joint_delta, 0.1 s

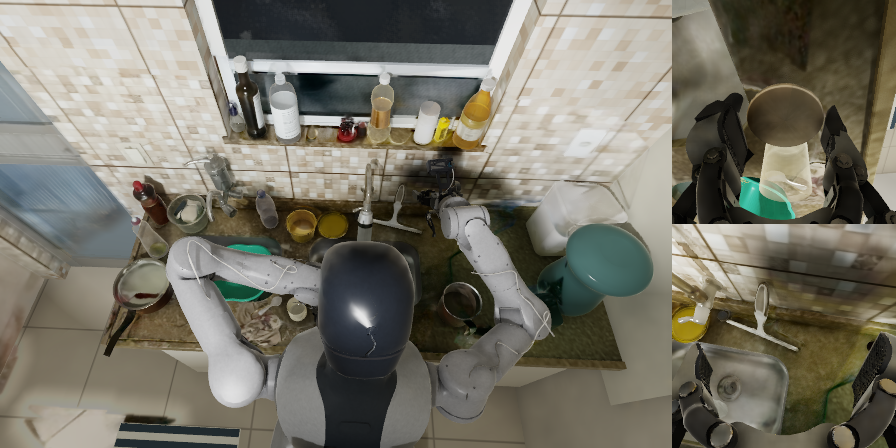R joints -17 -42 54 -110 -37 32 81, 557 -235 335, 81 13 -57, 16 -99 1, 121. L joints 155 55 -151 -129 8 -10 -57, 250 80 70, 0 -13 -99, -98 19 -2, 59. Camera -142 26 1286, 51 3 -86, 4 -100 0

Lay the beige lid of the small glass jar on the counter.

L527534510525523491514494
